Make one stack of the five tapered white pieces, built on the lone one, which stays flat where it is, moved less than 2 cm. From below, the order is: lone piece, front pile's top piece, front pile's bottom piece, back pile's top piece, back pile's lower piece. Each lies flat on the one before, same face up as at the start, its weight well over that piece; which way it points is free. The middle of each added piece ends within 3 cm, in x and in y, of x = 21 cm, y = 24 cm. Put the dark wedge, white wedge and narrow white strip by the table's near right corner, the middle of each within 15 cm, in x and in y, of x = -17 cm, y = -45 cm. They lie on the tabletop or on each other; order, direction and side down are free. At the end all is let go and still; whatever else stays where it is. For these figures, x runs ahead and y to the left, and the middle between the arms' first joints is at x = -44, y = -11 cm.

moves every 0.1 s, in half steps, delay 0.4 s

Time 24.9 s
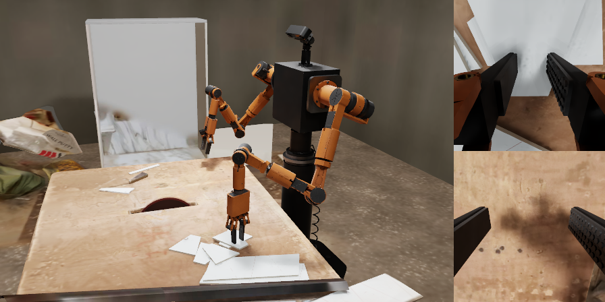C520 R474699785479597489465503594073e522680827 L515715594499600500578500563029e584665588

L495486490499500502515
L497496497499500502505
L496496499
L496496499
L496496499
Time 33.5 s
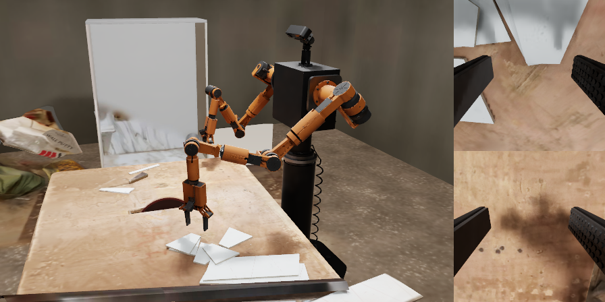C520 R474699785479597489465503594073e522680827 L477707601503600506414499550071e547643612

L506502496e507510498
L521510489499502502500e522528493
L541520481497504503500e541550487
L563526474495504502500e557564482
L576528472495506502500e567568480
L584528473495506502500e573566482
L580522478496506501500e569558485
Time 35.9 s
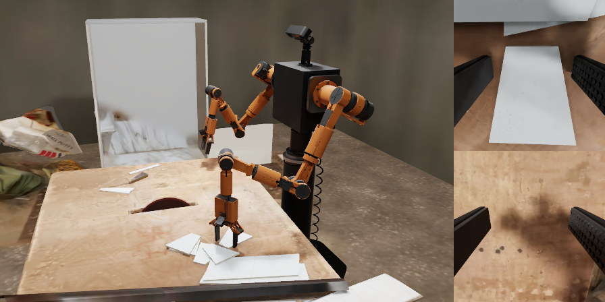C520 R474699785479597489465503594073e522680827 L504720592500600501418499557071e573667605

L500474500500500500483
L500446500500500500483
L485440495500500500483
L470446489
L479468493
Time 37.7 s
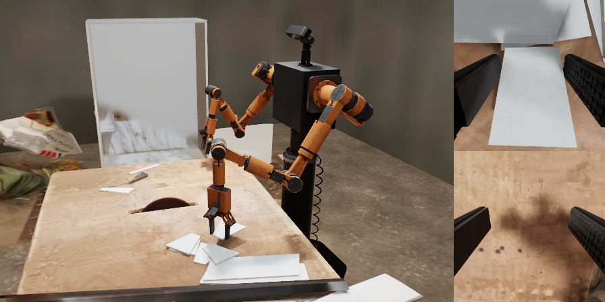C520 R474699785479597489465503594073e522680827 L497709590501600501416500554058e564659603

L440504489501470498490e454438498
L443502486500468500490e456434499
L450500484500468500490e460434498
L460500481500468500490e461430501
L466496477498468499490e465430502
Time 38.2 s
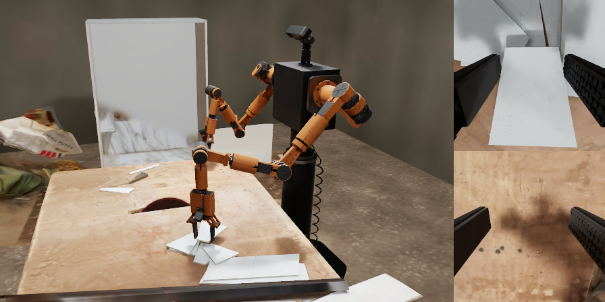C520 R474699785479597489465503594073e522680827 L482712588502600503406501533058e553646602

L475496476498470499490e468432501
L478492477498472499490e473436503
L487494478498474499490e478444503
L490490481497480501490e484458503
L495494485498486499490e490472503
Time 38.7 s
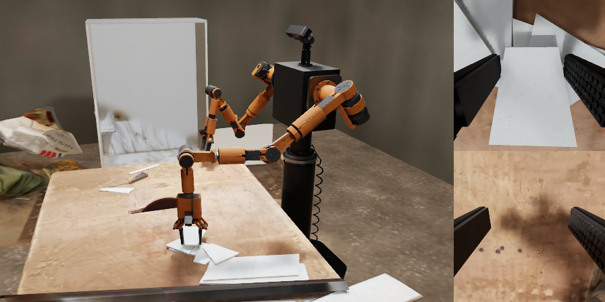C520 R474699785479597489465503594073e522680827 L471713583502600503400502503058e544630602

L497496490500492500490e493478502
L498494493e500502500
Le503512503
hold
hold
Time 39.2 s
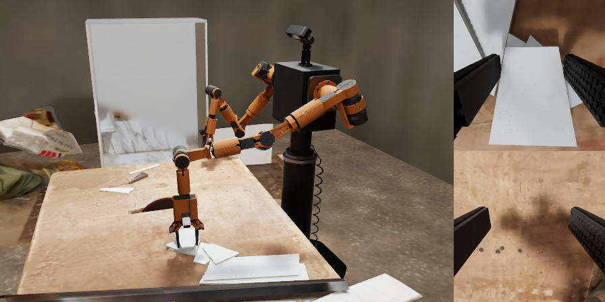C520 R474699785479597489465503594073e522680827 L468712579502600502401503484058e539618602

hold
hold
L500512500
L500524500
L500528500
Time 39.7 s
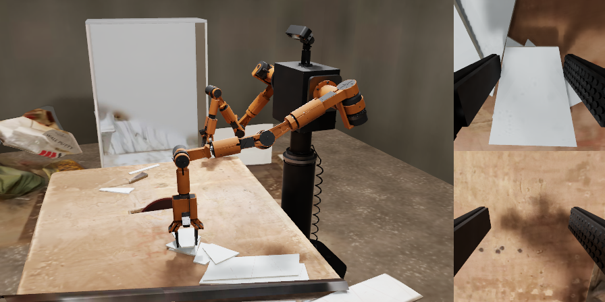C520 R474699785479597489465503594073e522680827 L468711578502600502401502483058e539617603

L498522499
L497510501500500500515
L500502500501500498515
L500500500501500498513
L498500499501500498506
hold
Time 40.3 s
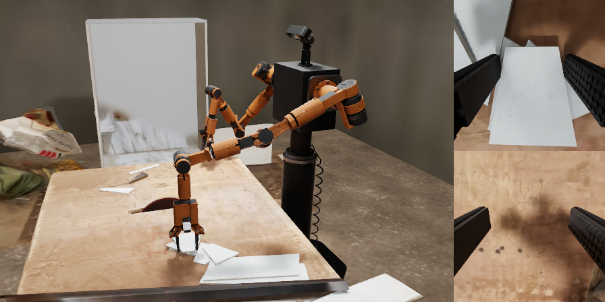C520 R474699785479597489465503594073e522680827 L468717578501600502402502483059e538616604

hold
hold
L500486500
L500472500
L510458502
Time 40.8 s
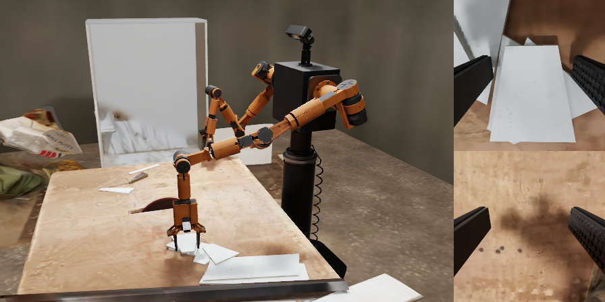C520 R474699785479597489465503594073e522680827 L468717579501600502401502483071e537615603

L522448504e559596438
L523440508e576630419
L550446503e573614428
L536466500e538552465
L511494498
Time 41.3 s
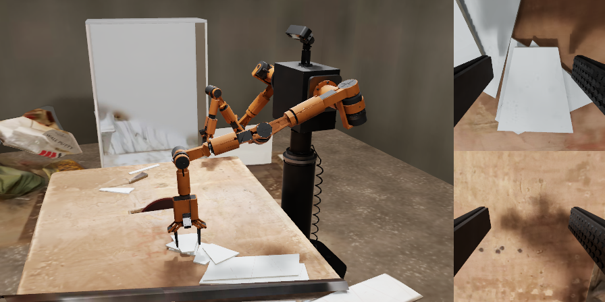C520 R474699785479597489465503594073e522680827 L468710579502600502402503483071e538612603

hold
hold
hold
L503504503500496500500e504512501
L511516510499486502500e513534505
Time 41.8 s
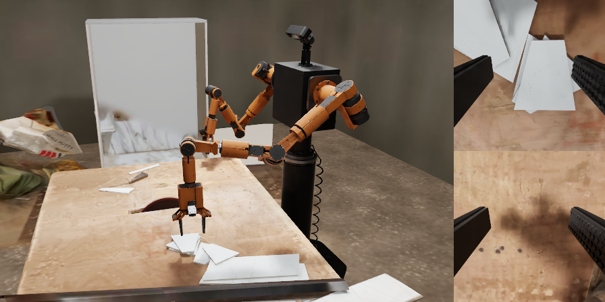C520 R474699785479597489465503594073e522680827 L474701580502600501401502483071e547627593

L522530514497476501500e525560507
L534540517497466501500e536576513
L544540514497458503500e545586516
L554540509497456503500e551588518
L554534503497458503500e550578520
L550526497499464504500e543560518
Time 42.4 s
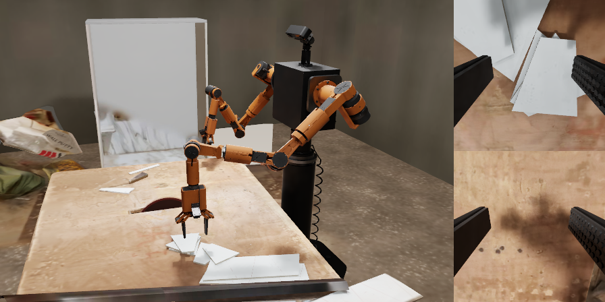C520 R474699785479597489465503594073e522680827 L476706582501600501405501470071e551636594

L533516497499478502500e528538510
L513508498500492500500e511514504
L504502499
hold
hold
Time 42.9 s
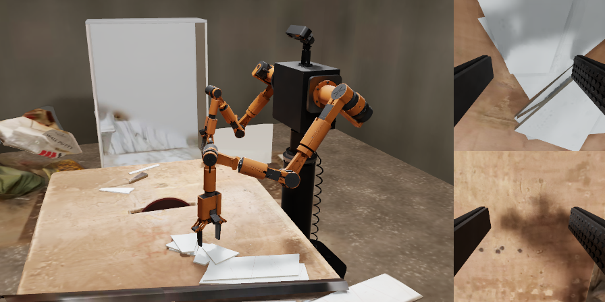C520 R474699785479597489465503594073e522680827 L489713583498600498422497438071e562654598

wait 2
L499512497493500495500
L497524497487500489500
L497520501491500490500
L497518501
L499522497
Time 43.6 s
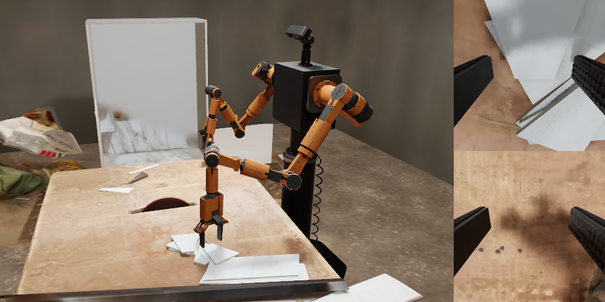C520 R474699785479597489465503594073e522680827 L490714583498600497423497436071e563656599

L501514498
L500500500498500499490
L499490502500500500489
L500492500500500500471
L500496500500500500479
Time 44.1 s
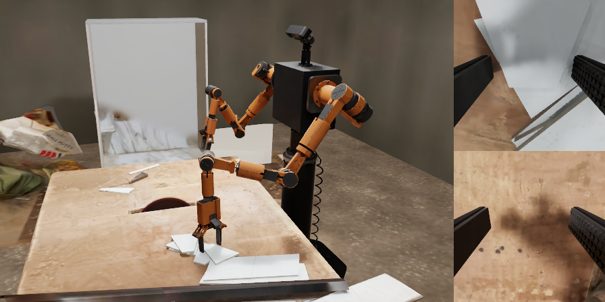C520 R474699785479597489465503594073e522680827 L489719582503600493423498436071e561655601

L500482500500500500481
L500468500500500500481
L488456510499500502481
L479450522
L484468515
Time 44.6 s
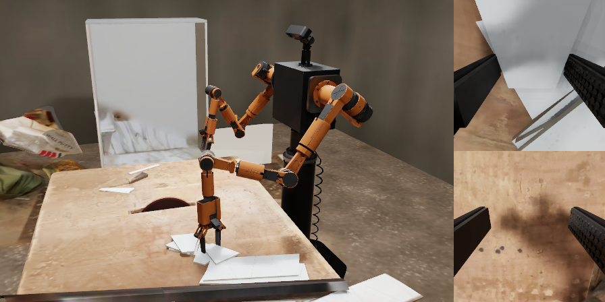C520 R474699785479597489465503594073e522680827 L490718582504600492423498436060e560654601

L494490506
hold
hold
hold
L500500500501504498490e498496499
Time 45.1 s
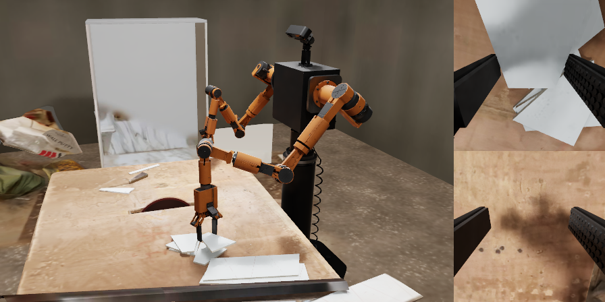C520 R474699785479597489465503594073e522680827 L486709585502600492423496436060e557651602

L494502504501514498490e496494499
L488502510503524499490e494494498
L483502517504534499490e492490499
L480504520504544499490e492488499
L477504523505550498490e490486498
L476504525505554498490e485482499
L474504525504558499490e488484498
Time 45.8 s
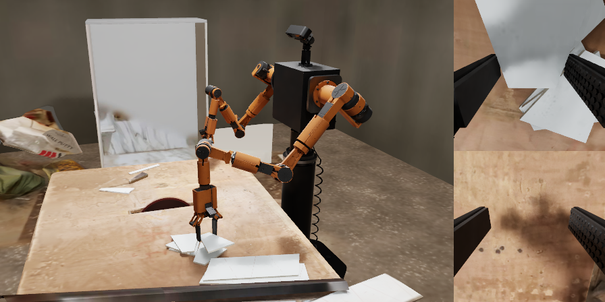C520 R474699785479597489465503594073e522680827 L486709586503600492417498444060e556650602

L476504525504560499490e488484498
L478504526504558499490e488482498
L479504522504554499490e488482498
L482502521504548499490e489484500
L483502517502544501490e492486499
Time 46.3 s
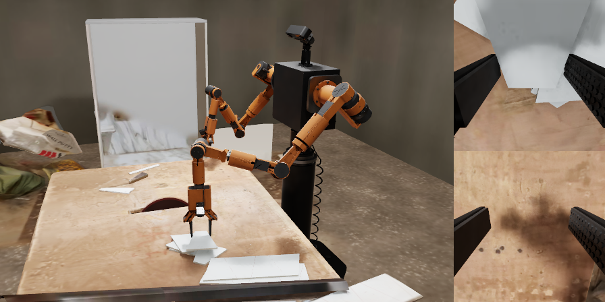C520 R474699785479597489465503594073e522680827 L479711593501600496400501496060e553646601

L486502514502536501490e494490498
L492502510502526501490e496492499
L495500507502514501490e498496499
Le497498501
hold
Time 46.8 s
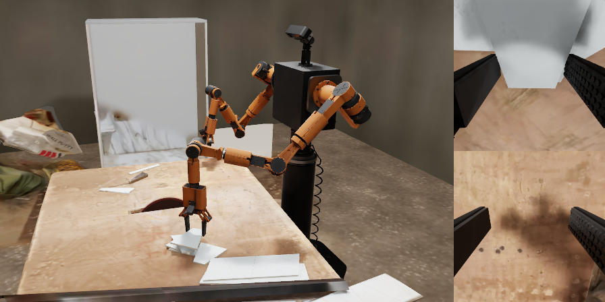C520 R474699785479597489465503594073e522680827 L475712599501600499409501542060e550642601

hold
hold
hold
L500512500
L500524500
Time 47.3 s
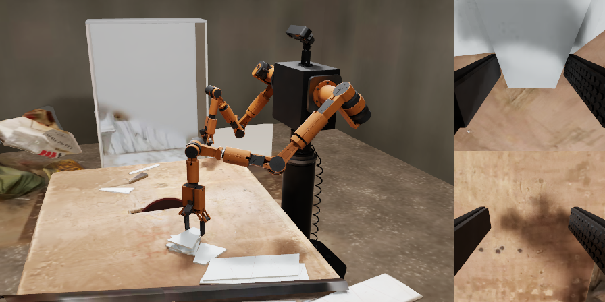C520 R474699785479597489465503594073e522680827 L474712600500600500413500550060e550641601

L498520499
L500510500500500500514
L500502500500500500513
L500500500500500500512
L500500500500500500506
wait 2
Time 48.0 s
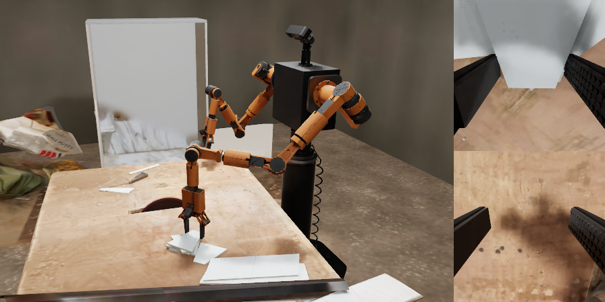C520 R474699785479597489465503594073e522680827 L473715600500600501413500550063e550642601

hold
L500486500
L500472500
L503448475500500500485
L504426453500500500485
L502450465500500500488
L502486490
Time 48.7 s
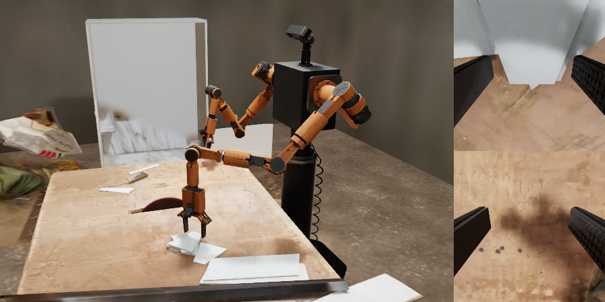C520 R474699785479597489465503594073e522680827 L474714600500600501413500550071e550641601

hold
hold
hold
hold
L497502490e501498498
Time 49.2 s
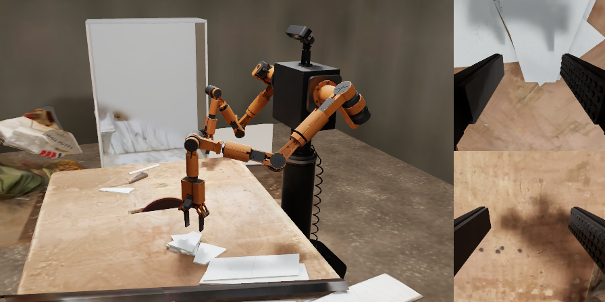C520 R474699785479597489465503594073e522680827 L474703594500600501413500550054e549636597

L497510463498498499500e499488491
L496518428498494499500e499478480
L499522402500492500500e499468472
L507524388500490500500e501462468
L516524387500490500500e503460469
L520520397499490502500e504464472
L521516418499492502500e504474476
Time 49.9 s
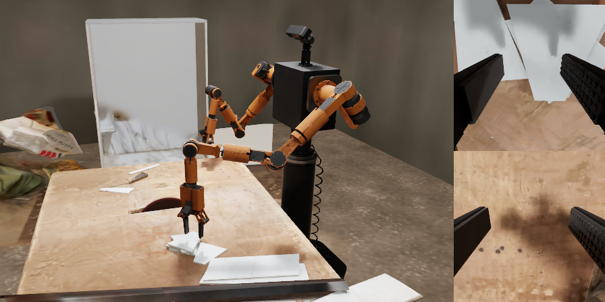C520 R474699785479597489465503594073e522680827 L474706587501600500413501549054e549634595

L516510449e500480487
L506502479e499490496
L499500496
hold
hold
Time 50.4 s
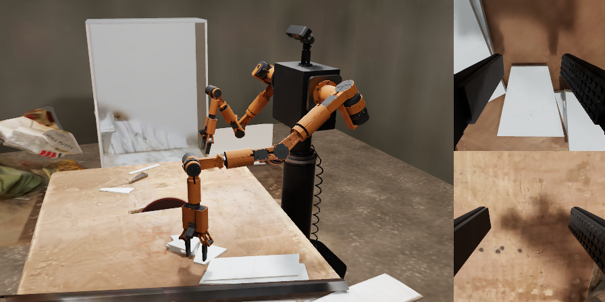C520 R474699785479597489465503594073e522680827 L479712558501600500409501542054e549625588

hold
L499506502500500500469
L497512501500502500469
L496514501500502500477
L496514501
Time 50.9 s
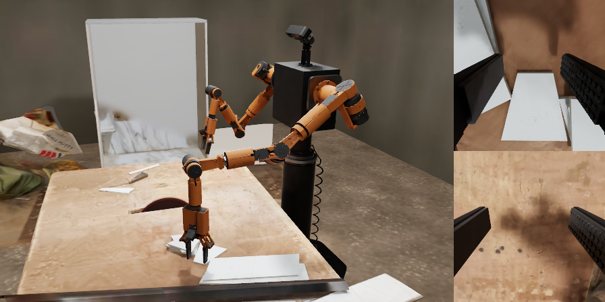C520 R474699785479597489465503594073e522680827 L479712557500600500409501541054e549623587

L497520501500500500505
L499526502
L499520502
L502506511
L509500522
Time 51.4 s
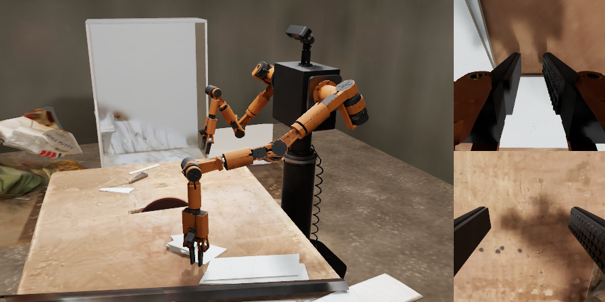C520 R474699785479597489465503594073e522680827 L478716557500600500409500542022e548623589

L518506526
L517504523
L515504524
L512504519
L513502522
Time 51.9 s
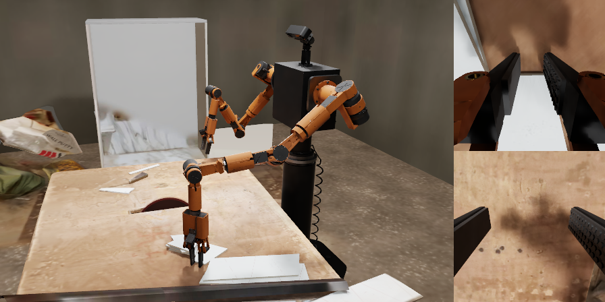C520 R474699785479597489465503594073e522680827 L478718560500600500409500543023e549627589

L515502524
L514504526
L514502526
L514502526
L513502522
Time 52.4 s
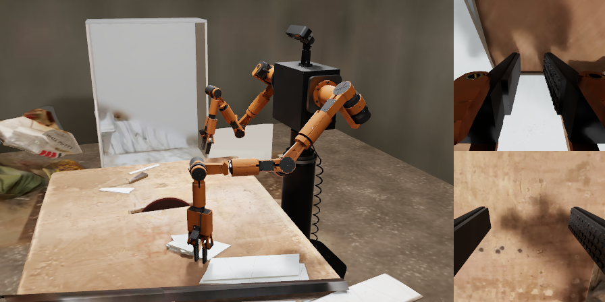C520 R474699785479597489465503594073e522680827 L481718566500600499410500543023e556637588

L511502521
L513502524
L514502526
L514502526
L514502526
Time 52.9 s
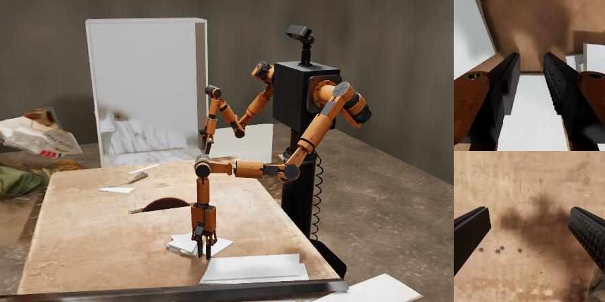C520 R474699785479597489465503594073e522680827 L484718572500600499409500542023e560644589

L511502523
L507488511
L501474503
L510456520500500500540
L520444544500500500540
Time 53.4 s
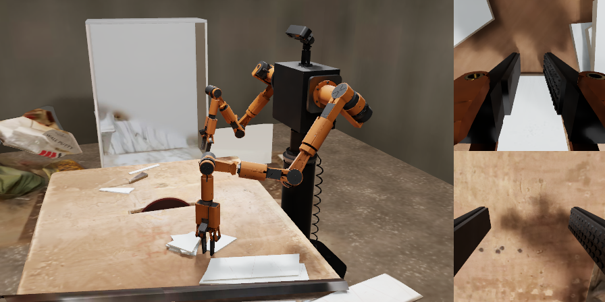C520 R474699785479597489465503594073e522680827 L487718578500600500409500542023e563649590

L515466529500500500540
L504492508500500500521
L500500500500500500509
hold
hold
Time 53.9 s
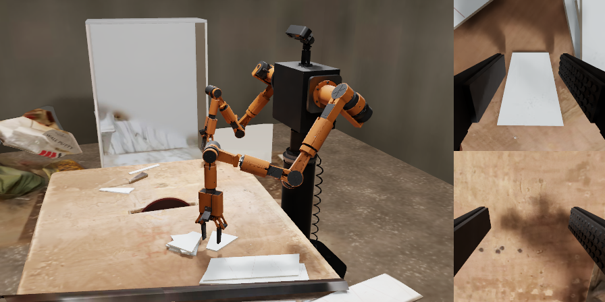C520 R474699785479597489465503594073e522680827 L490709585500600500410500543057e563650590

hold
L502512501
L504524501
L504528501
L504528501
L504528501
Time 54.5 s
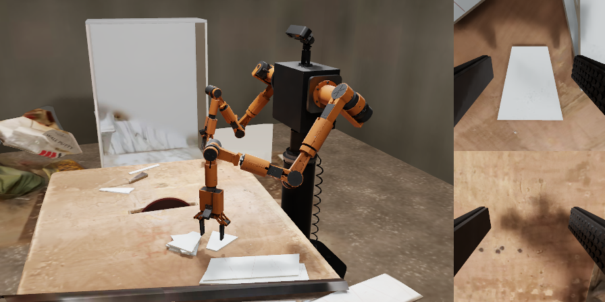C520 R474699785479597489465503594073e522680827 L491709586500600500410500543071e564650591

L505530504
L505530504
L504520501
L500518500
L500522500
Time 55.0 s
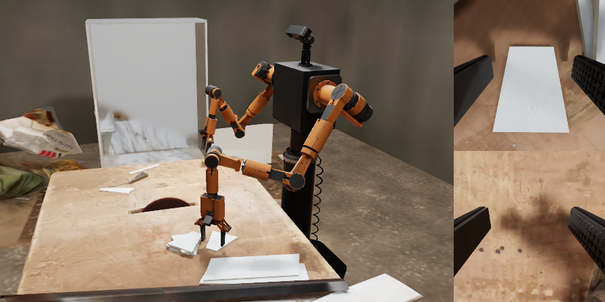C520 R474699785479597489465503594073e522680827 L492716586500600500409500542071e566653591

L500508500500502500490
L500492500500502500489
L500492500500500500471
L500496500500500500478
L500468500500500500484
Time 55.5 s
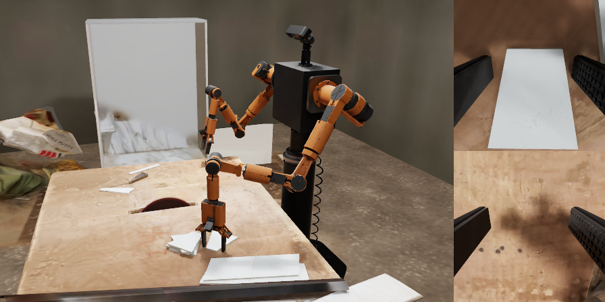C520 R474699785479597489465503594073e522680827 L492722586500600500409500542070e567655592

L500438500500500500484
L491446497500500500484
L484464492
L489482496
L496494499
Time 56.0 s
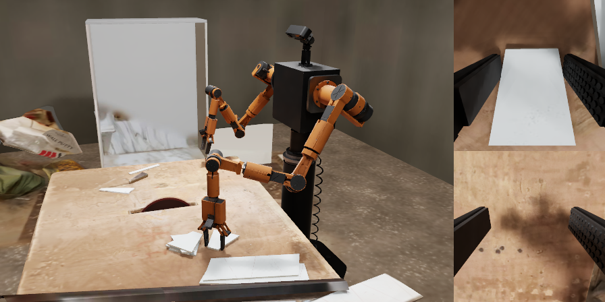C520 R474699785479597489465503594073e522680827 L493717587501600500410501543058e566654592

hold
hold
L494500498500494500490e497498501
L476500489501476503490e485488507
L457498478501454503490e470474513
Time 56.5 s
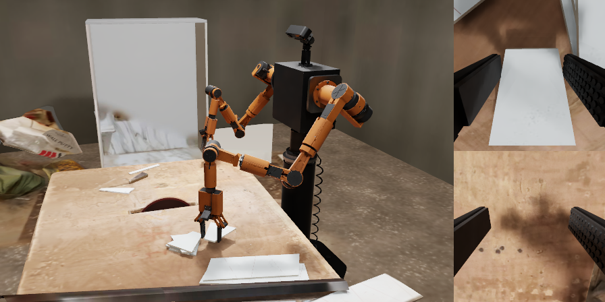C520 R474699785479597489465503594073e522680827 L490710585500600500410500543058e563650591

L446496474501440503490e458462517
L441496474501434503490e454456522
L446498478501434503490e454454522
L454498486502442501490e460454522
L467498492502456501490e468462518
L480498497502474501490e481478510
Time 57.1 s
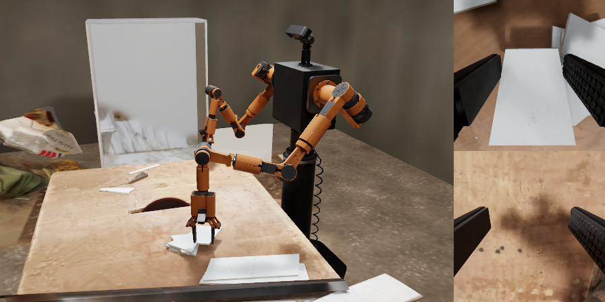C520 R474699785479597489465503594073e522680827 L483710581499600500401499513058e558645593

L492500499500490500490e492490504
hold
hold
hold
hold
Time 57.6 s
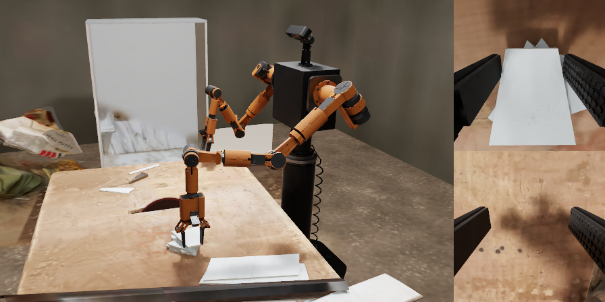C520 R474699785479597489465503594073e522680827 L473711577498600501406499467058e548635598

L500512500
L500524500
L500518500
L502508501500500500516
L500502500500500500516
L500500500500500500514
L501500498500500500506
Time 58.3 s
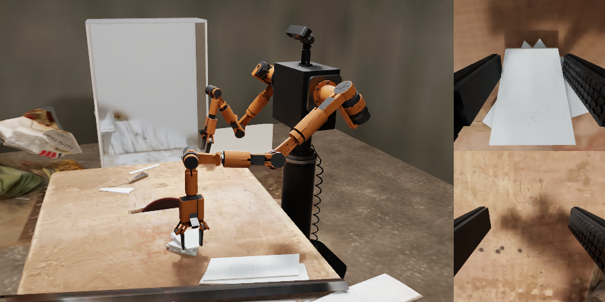C520 R474699785479597489465503594073e522680827 L473712577498600501406498465058e548635598

hold
hold
hold
L499486502
L500472500
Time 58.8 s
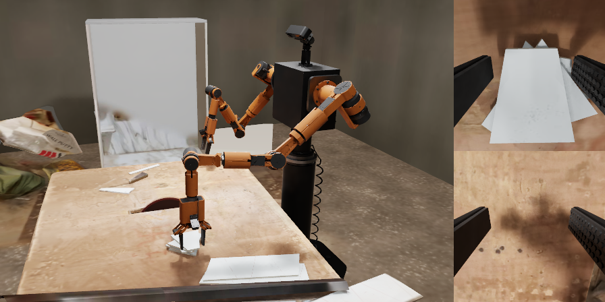C520 R474699785479597489465503594073e522680827 L473714577498600501406499465071e549636598

L515452505
L530436511
L538434512
L538436512
L538436512
L538434514
L521462507
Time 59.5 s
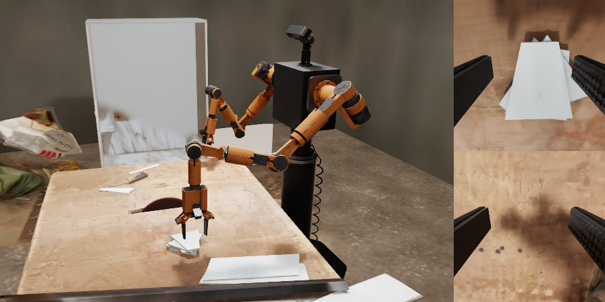C520 R474699785479597489465503594073e522680827 L476702579498600501406498466071e550638597

L506490502
hold
hold
hold
hold
